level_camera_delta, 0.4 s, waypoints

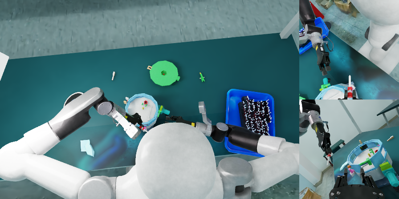R 79 1082 302, -97 -1 24, 19 57 80, 34. L -58 1014 257, 55 82 -16, -63 28 -72, 12. Camera 1260, -1 93 36, 100 1 0

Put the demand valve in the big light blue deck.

R500500500500500500501 L506470543526524512488
